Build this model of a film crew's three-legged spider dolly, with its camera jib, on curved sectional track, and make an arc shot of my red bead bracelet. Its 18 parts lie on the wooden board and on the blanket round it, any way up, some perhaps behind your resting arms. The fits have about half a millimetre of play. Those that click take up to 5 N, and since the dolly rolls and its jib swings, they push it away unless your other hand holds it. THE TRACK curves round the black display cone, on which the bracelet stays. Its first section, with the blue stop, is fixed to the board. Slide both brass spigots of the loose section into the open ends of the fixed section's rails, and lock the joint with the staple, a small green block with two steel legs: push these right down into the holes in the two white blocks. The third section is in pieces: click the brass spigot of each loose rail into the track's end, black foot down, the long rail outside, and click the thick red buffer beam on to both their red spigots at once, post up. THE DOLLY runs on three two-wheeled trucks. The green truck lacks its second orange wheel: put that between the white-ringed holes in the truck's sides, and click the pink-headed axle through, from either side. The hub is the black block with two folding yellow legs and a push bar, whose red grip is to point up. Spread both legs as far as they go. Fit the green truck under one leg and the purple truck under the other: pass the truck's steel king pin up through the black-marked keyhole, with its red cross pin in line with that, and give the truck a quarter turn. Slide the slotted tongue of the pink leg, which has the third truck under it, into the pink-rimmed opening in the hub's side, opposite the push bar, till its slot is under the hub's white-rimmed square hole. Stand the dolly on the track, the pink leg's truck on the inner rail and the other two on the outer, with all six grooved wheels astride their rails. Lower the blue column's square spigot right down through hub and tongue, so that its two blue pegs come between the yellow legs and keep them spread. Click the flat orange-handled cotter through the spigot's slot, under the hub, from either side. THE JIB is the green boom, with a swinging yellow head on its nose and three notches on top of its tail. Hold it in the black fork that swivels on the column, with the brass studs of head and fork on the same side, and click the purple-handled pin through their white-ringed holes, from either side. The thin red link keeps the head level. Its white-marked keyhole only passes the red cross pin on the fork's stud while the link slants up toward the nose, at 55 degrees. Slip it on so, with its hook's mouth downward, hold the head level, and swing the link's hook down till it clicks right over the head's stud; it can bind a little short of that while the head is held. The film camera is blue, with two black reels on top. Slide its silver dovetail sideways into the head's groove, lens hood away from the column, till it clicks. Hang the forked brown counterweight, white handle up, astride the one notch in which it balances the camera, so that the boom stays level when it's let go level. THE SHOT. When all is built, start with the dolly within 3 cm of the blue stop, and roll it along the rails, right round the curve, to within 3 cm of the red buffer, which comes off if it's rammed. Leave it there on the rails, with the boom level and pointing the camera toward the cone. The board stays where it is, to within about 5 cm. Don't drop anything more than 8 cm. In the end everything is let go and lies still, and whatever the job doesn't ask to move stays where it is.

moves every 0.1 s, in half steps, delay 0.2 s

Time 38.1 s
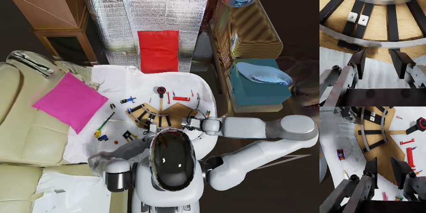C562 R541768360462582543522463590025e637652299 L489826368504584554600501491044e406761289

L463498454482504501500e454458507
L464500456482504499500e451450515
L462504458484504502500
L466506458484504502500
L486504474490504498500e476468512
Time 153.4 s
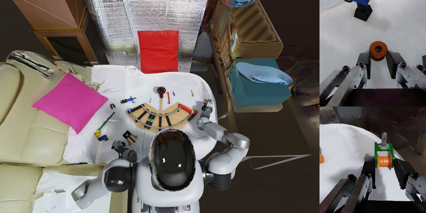C562 R615833434538543582590504456030e619745310 L409848348447566553562487578026e399755247

L500478500
L500456500
L500442502
L502444500e493486483
L502466500e502496484
L502490498
hold
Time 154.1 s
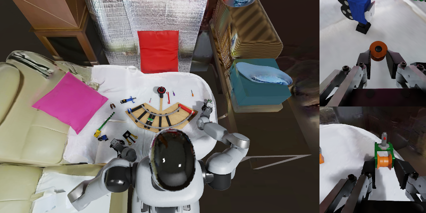C562 R615833434538543582590504456030e620744309 L408836348447566553562487578026e396752245

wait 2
R476488484498494510490 L522488503500512502490
R455478467497486522490 L543474509500524502490
R451478466495486521490 L545474507498526502490
R447476465495486521490 L543472509500526502490
R435472464496484526490 L549470512500530502490e487480490
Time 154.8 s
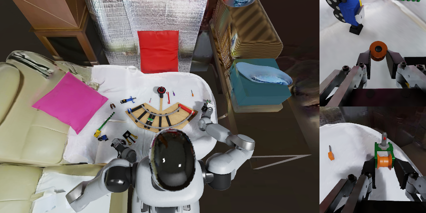C562 R611830429529548583591512461030e626740305 L414833349452565559571489570026e395749244

R449476466497486520490 L545474507498526500490e492484489
R447478465495484519490 L543474507500524500490
R439476460494482525490 L549470512500528502490
R453476466495486521490e524482463 L543476509500526502490
R449478466495486521490e520486465 L545476511500526500490
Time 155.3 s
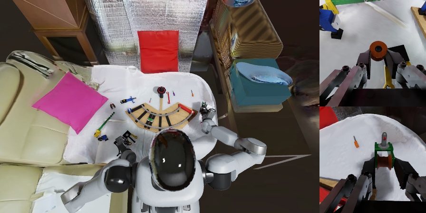C562 R597824421507555583592529473030e635733297 L426826352467565568586491550026e391744244

R441478461496486526490 L551476510500530502490
R455482467497488520490 L545480509500524502490
R451484464495486519490 L543480509500524502490
R443480461494484523490 L550478514500530502490
R455484467497486520490 L541480510500526502490
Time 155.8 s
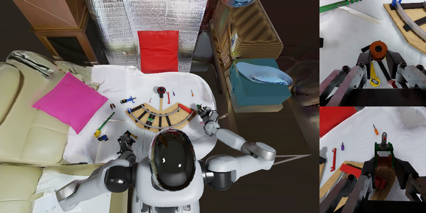C562 R585819412487558580588545482030e641727289 L437821354483565574595492529026e386739247

R455484467495486519490 L543480511500526500490
R448482459494484523490 L551478510498530502490e491486507
R455482467497488520490 L541480510500524502490e495492503
R455486465495488519490 L541478510500524500490
R446482459494484525490 L547480509500530502490
